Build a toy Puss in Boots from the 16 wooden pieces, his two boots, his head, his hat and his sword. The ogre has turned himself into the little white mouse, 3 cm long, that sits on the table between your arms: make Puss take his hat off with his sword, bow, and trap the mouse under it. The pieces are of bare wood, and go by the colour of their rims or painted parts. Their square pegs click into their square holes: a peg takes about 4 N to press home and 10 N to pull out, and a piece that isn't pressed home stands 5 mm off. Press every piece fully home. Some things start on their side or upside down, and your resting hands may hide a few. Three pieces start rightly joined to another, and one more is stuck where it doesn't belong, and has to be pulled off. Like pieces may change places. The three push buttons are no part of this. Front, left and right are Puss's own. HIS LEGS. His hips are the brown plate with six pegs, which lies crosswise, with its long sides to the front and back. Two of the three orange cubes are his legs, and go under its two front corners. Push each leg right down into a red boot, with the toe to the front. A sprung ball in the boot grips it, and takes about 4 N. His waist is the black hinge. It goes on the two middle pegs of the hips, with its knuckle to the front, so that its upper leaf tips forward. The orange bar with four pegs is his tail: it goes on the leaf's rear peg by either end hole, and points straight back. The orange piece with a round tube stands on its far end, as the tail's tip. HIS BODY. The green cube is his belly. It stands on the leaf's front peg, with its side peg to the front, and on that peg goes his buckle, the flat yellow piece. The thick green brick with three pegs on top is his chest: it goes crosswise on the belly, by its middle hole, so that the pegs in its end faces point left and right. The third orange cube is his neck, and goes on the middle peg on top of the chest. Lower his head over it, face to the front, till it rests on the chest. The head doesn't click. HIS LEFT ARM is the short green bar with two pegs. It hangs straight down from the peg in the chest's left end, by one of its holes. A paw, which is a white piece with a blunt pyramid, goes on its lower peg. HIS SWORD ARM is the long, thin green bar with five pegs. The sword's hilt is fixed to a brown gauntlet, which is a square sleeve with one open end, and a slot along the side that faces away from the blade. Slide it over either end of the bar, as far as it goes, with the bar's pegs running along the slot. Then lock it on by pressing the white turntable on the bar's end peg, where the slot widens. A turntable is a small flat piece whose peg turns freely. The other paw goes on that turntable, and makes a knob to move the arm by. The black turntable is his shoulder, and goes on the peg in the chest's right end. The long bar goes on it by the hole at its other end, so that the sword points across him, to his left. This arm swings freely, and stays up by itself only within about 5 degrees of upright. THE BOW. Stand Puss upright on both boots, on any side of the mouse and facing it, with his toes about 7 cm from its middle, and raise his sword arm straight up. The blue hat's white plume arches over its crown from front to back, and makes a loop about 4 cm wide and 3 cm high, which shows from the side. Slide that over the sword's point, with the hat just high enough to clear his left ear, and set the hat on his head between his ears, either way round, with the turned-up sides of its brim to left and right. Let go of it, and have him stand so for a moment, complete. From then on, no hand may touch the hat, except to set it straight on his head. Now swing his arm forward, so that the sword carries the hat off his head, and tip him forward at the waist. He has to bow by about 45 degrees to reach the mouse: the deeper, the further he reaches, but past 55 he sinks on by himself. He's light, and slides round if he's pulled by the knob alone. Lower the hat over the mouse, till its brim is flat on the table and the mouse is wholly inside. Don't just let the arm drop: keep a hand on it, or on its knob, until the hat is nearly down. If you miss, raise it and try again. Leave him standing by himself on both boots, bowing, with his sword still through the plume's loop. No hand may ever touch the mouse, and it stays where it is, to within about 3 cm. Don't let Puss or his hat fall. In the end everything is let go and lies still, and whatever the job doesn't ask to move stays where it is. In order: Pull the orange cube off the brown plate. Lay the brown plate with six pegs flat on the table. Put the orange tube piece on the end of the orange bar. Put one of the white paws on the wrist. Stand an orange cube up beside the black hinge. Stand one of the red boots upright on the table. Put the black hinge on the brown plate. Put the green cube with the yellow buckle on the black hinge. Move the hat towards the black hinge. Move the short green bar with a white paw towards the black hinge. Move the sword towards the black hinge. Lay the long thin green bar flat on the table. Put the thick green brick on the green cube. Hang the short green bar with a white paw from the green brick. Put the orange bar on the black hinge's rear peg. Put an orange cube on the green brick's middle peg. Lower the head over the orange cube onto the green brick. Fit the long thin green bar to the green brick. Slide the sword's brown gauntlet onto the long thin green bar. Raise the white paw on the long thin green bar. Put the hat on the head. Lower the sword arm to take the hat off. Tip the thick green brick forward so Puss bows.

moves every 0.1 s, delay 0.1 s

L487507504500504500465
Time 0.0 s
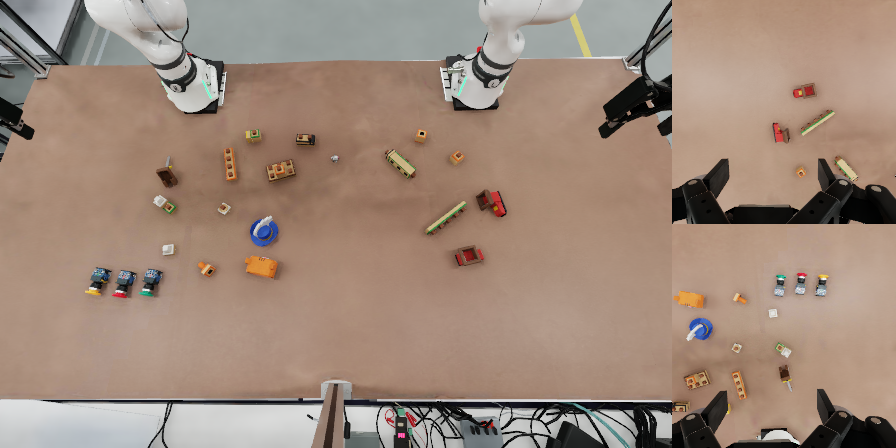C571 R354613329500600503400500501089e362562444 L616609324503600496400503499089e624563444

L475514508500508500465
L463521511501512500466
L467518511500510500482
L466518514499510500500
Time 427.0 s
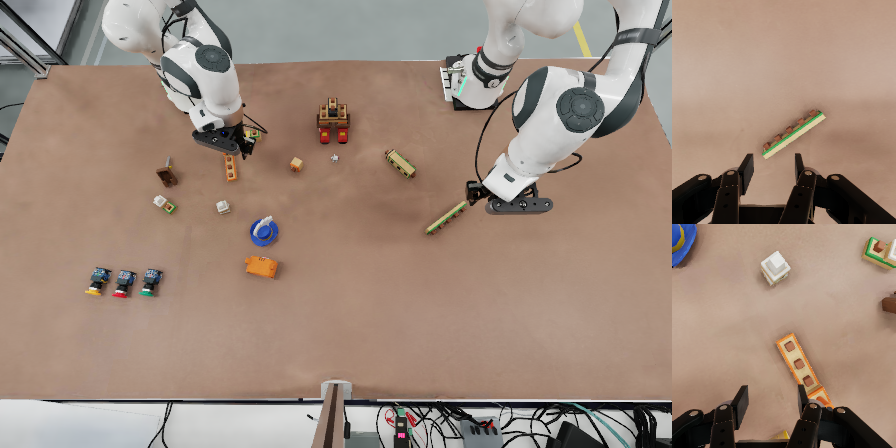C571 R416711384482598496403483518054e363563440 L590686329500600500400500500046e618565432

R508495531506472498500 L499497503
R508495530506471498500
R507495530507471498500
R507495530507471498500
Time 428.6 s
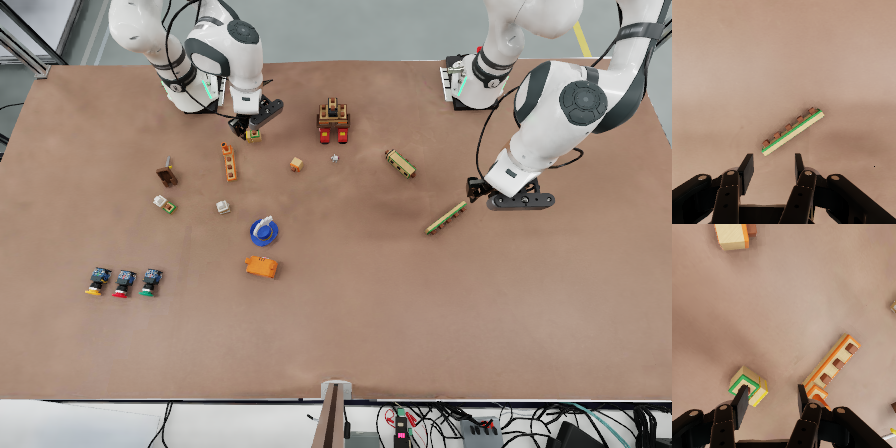C571 R424714405476597494446482418054e364563441 L590685330499600500400499499046e619565434

R502499525509472499500 L500501498
R502500524509472499500 L500501498
R501501524509472499500 L500501498
R500501522509474500500 L500500498
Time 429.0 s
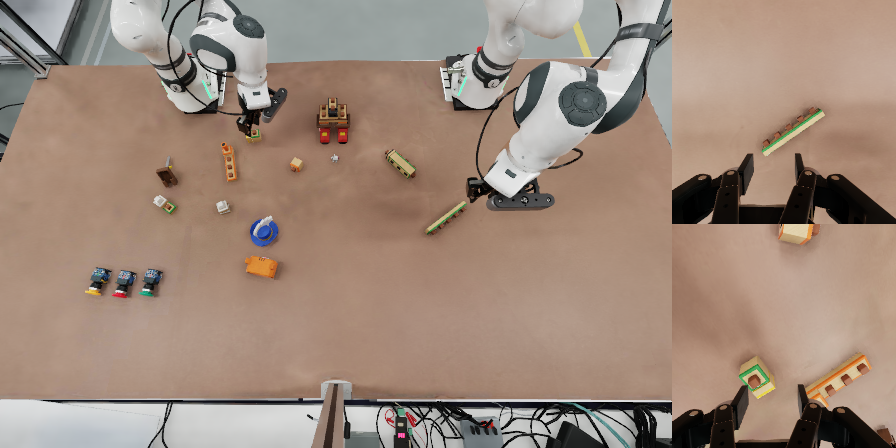C571 R425714409476597494471487405054e365563441 L590685330499600500400499499046e619565434

R499501519508480499500
R499502517508481499500
R498503516508479500500
R498503515507483500500
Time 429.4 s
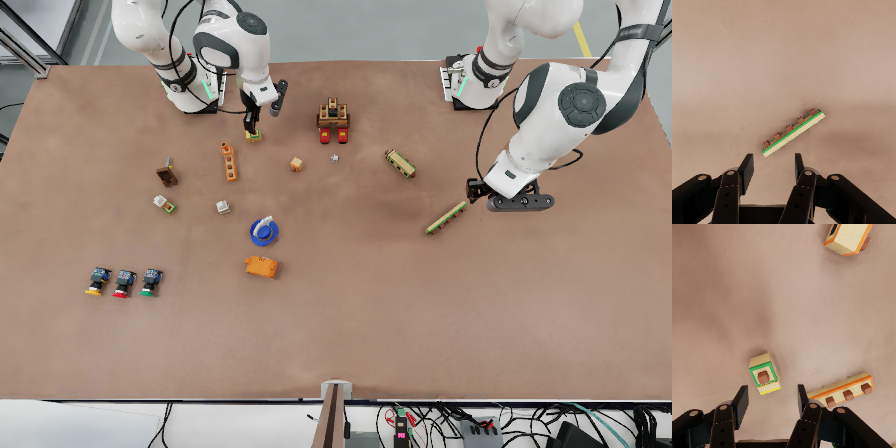C571 R426715412475597494493492401054e365563441 L590685330500600500400500499046e619565433

R498504514507481500500
R497506513508478500500
R496506511507483500500
R496505509505490500500e501500502
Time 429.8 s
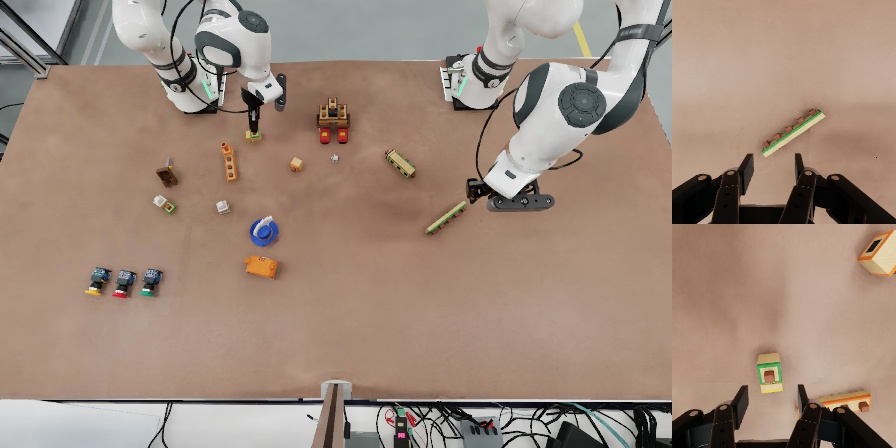C571 R426715414475597494512497401054e366563441 L590685330500600500400500499046e619565433

R497504508504495499500e500500502
R498504507503497499500
R498503507503499498500
R498503507503500498500
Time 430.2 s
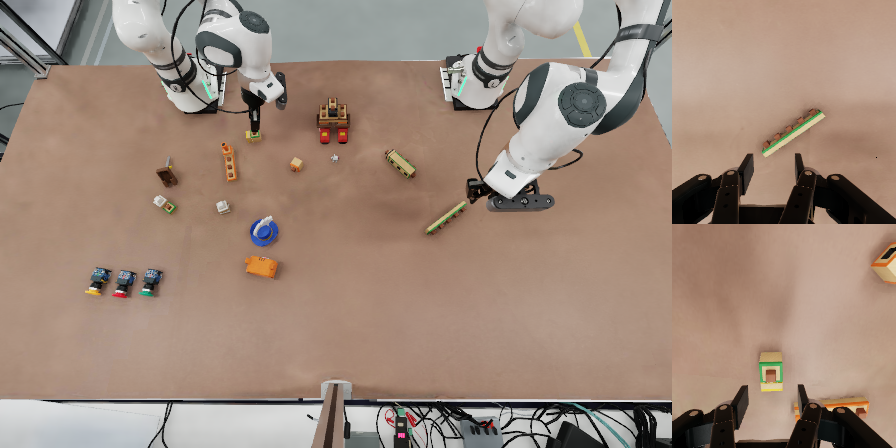C571 R425716414474596494516498401054e366563441 L590685330500600500400500499046e619565433

R499503506503500498500
R500502505
R501501503
R501500502
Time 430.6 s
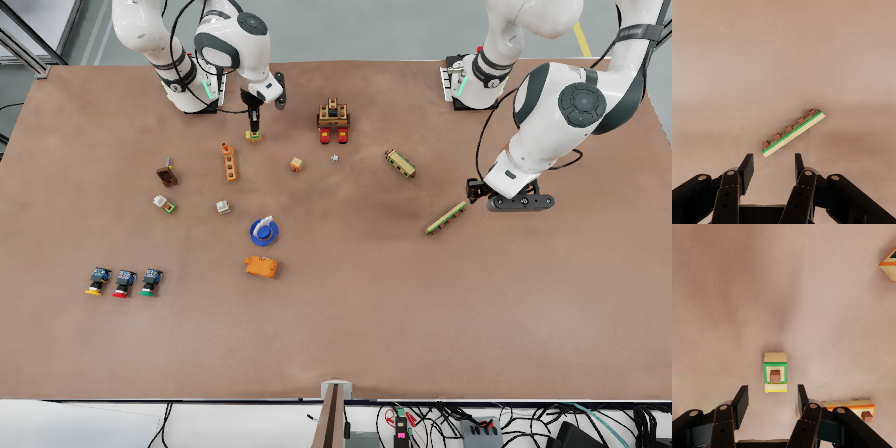C571 R425716416475597496516500401054e366563441 L590685330500600500400500499046e619565433

hold
hold
hold
R497514499
R494529498500501501500
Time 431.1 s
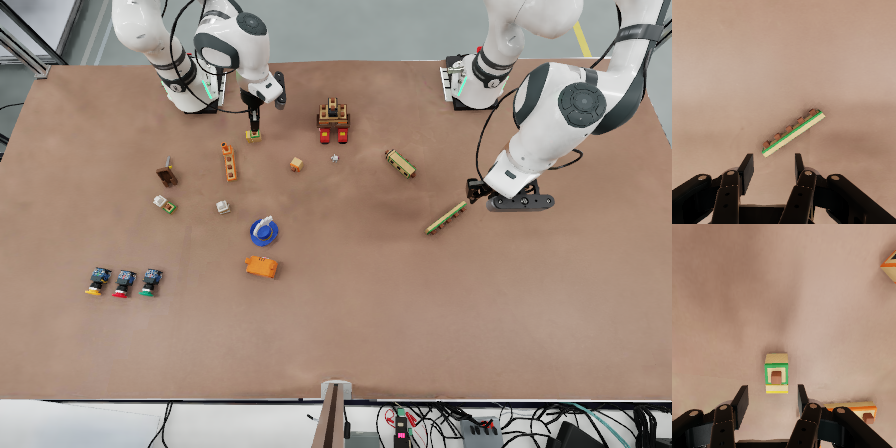C571 R425717416476597497516501401054e368563441 L590685330500600500400500499046e619565433

R492533496
R489536492498501503500
R490534490497500503500
R493527491497500503500
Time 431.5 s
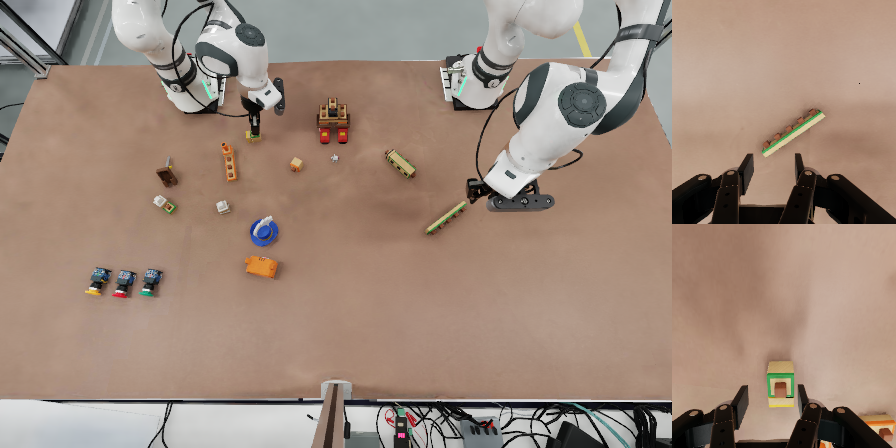C571 R423726416477597499514502401054e377564443 L590685330500600500400500499046e619565433

R495521494498499503500
R497514496
R500509498
R502505498
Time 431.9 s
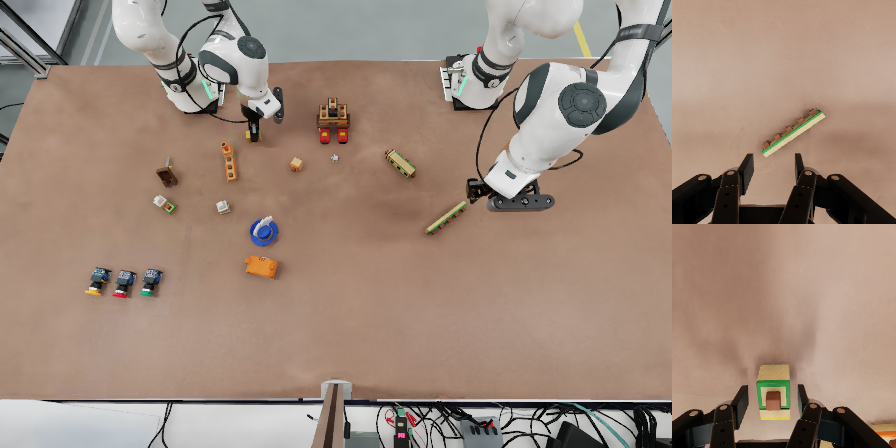C571 R421731415475597498514501401054e386566445 L590685330500600500400500499046e619565433

R503503499
R503502499
R503502499
R503502499499499500460
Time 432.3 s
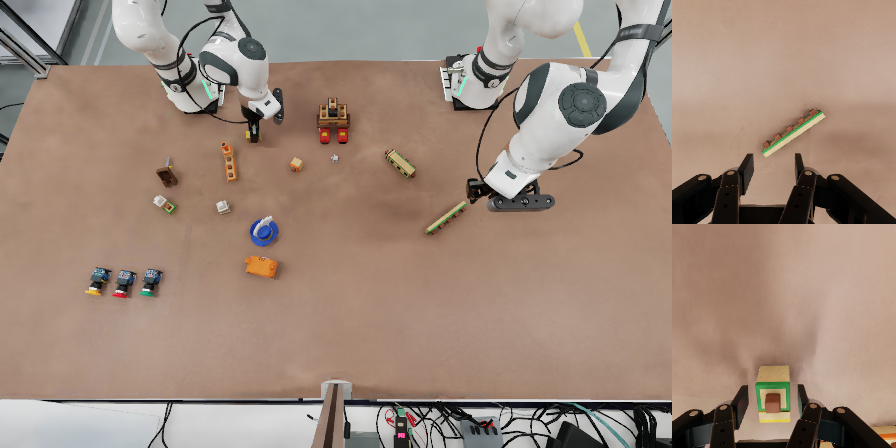C571 R421731415475597498514501401054e388566446 L590685330500600500400500499046e619565433

R503502499499499501460
R502502499499499501460
R502501498499499501465
R502500498499499501469
